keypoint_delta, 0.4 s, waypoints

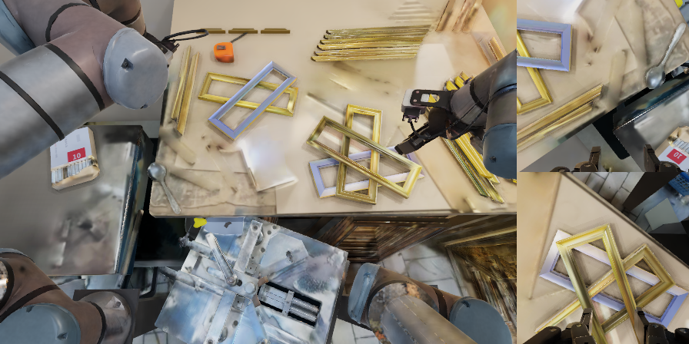R 361 559 315, -11 99 13, -80 -1 -60, 48. L -267 485 427, -24 96 15, -53 0 -85, 47. Camera 750, 1 92 39, 100 -1 0

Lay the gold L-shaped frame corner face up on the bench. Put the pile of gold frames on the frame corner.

R440611521507502481544503458 L603593607559506448478506476
